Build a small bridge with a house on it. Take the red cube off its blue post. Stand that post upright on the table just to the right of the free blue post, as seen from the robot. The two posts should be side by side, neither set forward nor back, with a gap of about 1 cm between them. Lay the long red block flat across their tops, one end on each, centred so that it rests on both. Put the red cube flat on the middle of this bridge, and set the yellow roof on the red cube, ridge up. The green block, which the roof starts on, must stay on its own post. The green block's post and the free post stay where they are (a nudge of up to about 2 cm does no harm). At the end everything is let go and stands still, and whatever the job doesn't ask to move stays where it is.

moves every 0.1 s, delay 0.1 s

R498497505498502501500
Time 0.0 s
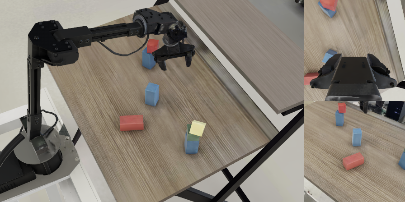C550 R520686432514597519402516492051

R495493509497503502500
R490492519495504503500
R486495527494505504500
R483499533495505504500
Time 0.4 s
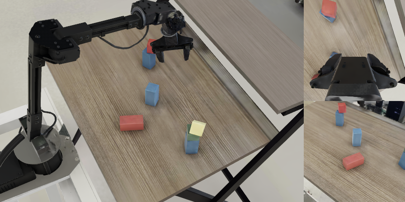C550 R518682437513598515401513500051

R481502535494505504500
R487504524495502503500
R489506521496502503500
R488506522496505504500
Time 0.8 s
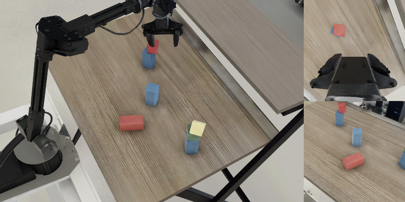C550 R512682449508599508401507510051

R488507523496504503500
R488508522496503503500
R488510520496503504500
R488511519497503504500
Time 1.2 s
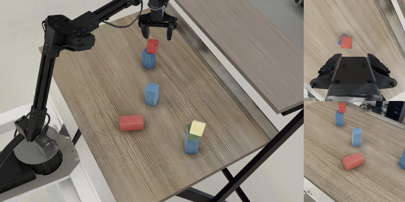C550 R508683457505600504401504516051

R492509512498502503500
R493511509498501503500
R494512508498502504500
R495512507498502504500
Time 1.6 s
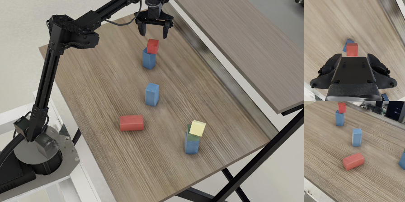C550 R506686461502600501402502520051

R495509505499501503500
R496508503
R497508502
R498510501
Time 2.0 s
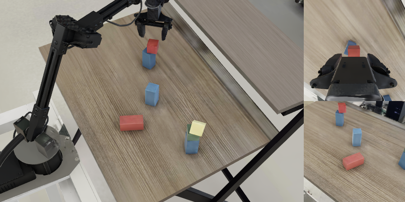C550 R506688463500600500402500522051

R498510501
R498507501
R499503500500500501500
R499502501
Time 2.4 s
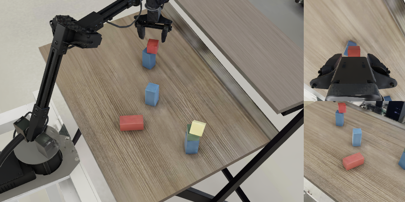C550 R505690463500600500402500522051

R499502501
R499502501
R499503501
R499503501
R499502501
R499502501
R499502501
R499502501
R499502501
R499502501
R499503500
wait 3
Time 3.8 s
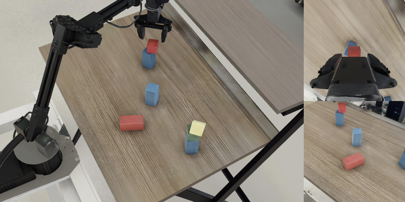C550 R505690463500600500402500522051

R499510500
R500515500
R499513500
R499512499
R500511499
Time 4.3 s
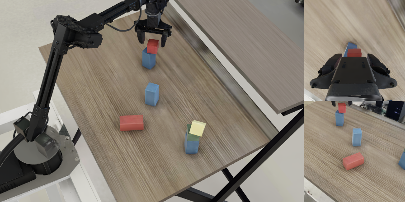C550 R505695463500600500402500522051

R500509499
R500509500
R500507500
R499506499
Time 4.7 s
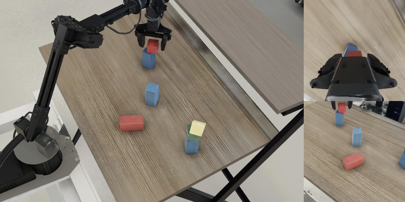C550 R505698463500600500402500522051

R499506499
R501502499
R502499499
R501498499
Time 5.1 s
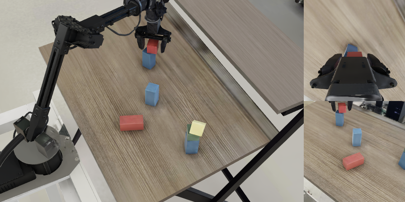C550 R505699463500600500402500522051

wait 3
R500499500500499500460
R500500500500500500460
R501499500500500500463
R501499500500500500472
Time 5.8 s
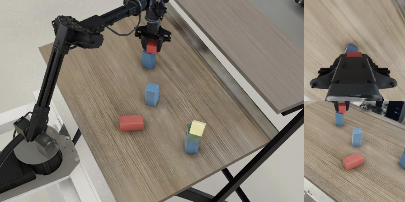C550 R505699463500600500402500522028

R500500499500500500472
R500501499500500500472
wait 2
R501487500501499500490
R502475501502498499490
R508477494501493499490
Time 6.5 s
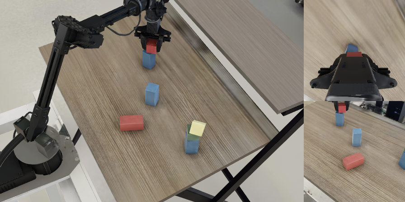C550 R505699463499600500402499522028

R514481488501488499490
R519493482501486499490
R522503478501485499490
R521513479500486500490
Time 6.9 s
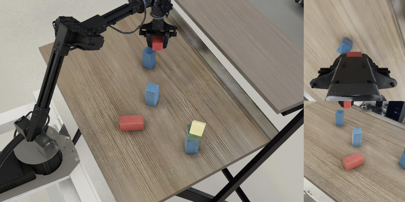C550 R510694459500600501400500502028

R518522481499487501490
R514525485499486501490
R511524488499486501490
R507517491499491501490
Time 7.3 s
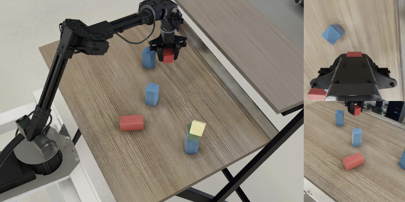C550 R516700452500600501402500480028

R505514494500493500490
R503514496500492500490
R502514497500492501490
R502513497500494501490
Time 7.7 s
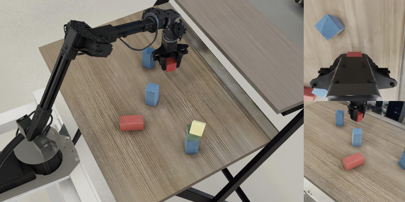C550 R517706451499600500405499468028

R503508497
R502506498500498500490
R501508498
R501509498500498500490
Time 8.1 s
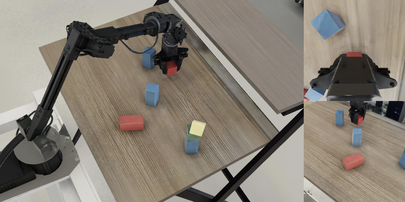C550 R518709450499600500407499464028

R501508498
R501504499
R501500499
R502500499
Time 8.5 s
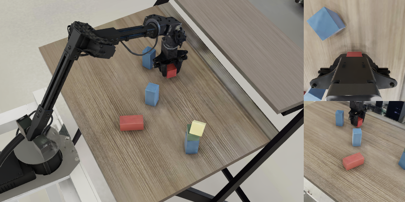C550 R518711450499600500407499462028

hold
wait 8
R500504500499500499490
R499507500
R500507500
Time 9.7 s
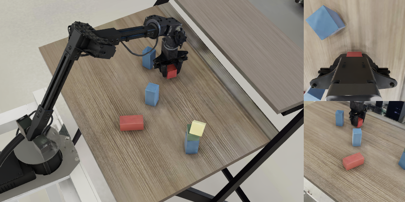C550 R518712450499600500407499462028

R499506500
R500506500
R500506500
R499503501
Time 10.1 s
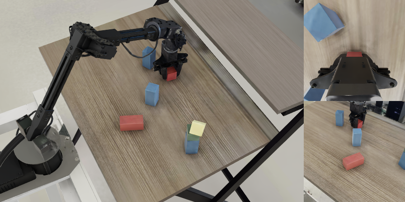C550 R518714450499600500407499462028

R499499501
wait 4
R500500500500500499523
R500500500500500499523
R500500500500500499519
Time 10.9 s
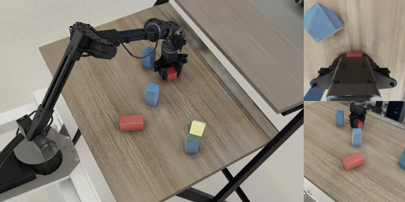C550 R518715450499600500407499462039

hold
hold
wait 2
R502486500
R503474500501499499500
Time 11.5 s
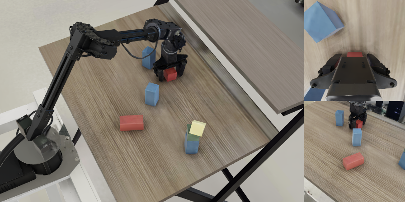C550 R518715450499600500407499462049

R499467504500493499500
R496461507500488499500
R489466510501483499500
R485470513501481499500
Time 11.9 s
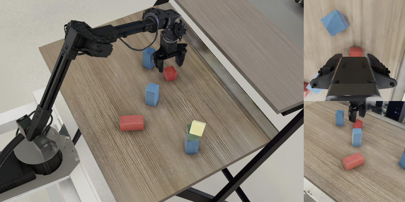C550 R517704451499600499412499453049

R482474514500482500500
R481478515500483499500
R480484515500483499500
R480486516500484500500
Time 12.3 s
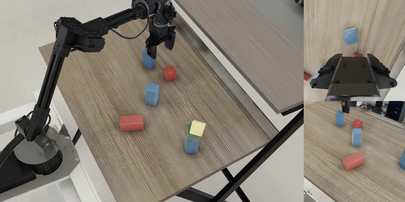C550 R510696457500600500426499433049

R487490510500490500500
R491499507500492500500
R492506506500492501500
R492508506500493501500
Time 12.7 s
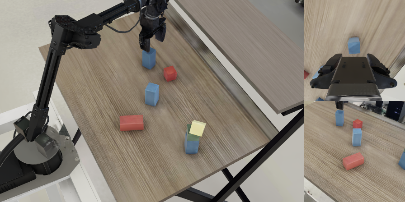C550 R506694461500600499436499423049

R492508505499494501500
R494506504500495501500
R497506503500496500500
R498508501
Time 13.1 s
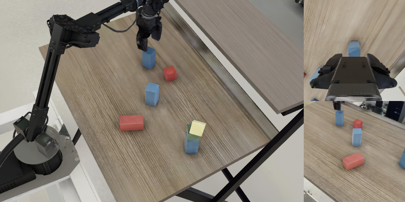C550 R504695462500600500441500419049

R498509501
R498508501500497501500
R499504500
R500500500
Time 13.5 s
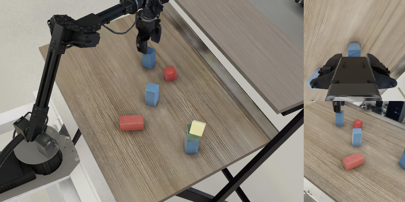C550 R503697462500600500442500418049

hold
hold
hold
hold
R499509500
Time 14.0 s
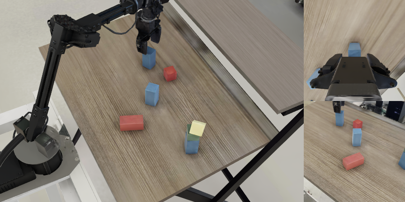C550 R503698462500600499443499418049

R499515500500499501500
R499514500
R499513500
R499511500
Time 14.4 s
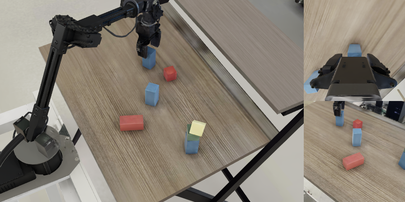C550 R503702463500600499444499417049

R499510500
R500509500501499501500
R500507500
R499508500
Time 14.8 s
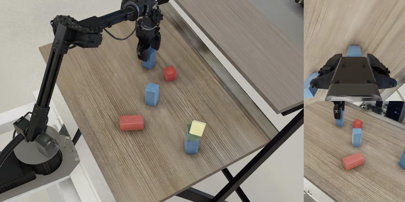C550 R503705462500600499445499416049

R499507500
R500503500
R500500500
hold
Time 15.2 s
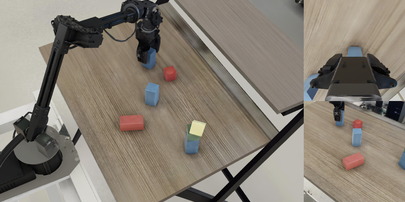C550 R503707462500600499445499416049

hold
hold
hold
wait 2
R500500501500500500460
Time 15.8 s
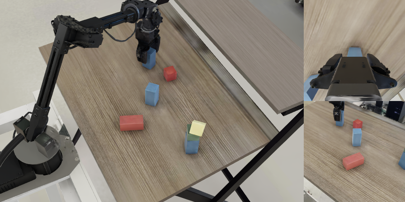C550 R503707463499600500445499416049

R500500501500500500460
R501500499500501500464
R500500499499500500473
R500500500499500500473
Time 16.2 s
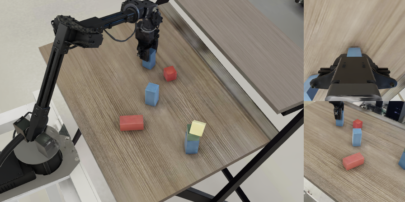C550 R503707463499600500445499416028

R500500500500500500473
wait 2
R502487498501501499490
R504474497
R504472485500506500490
R506471474500510499490
R508467460500513499490
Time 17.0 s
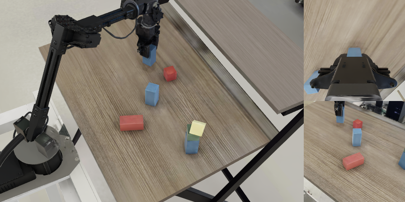C550 R503700460499600500443499418028

R510468450499517499490
R510472454500516498490
R509478460500513498490
R507482463499512499490
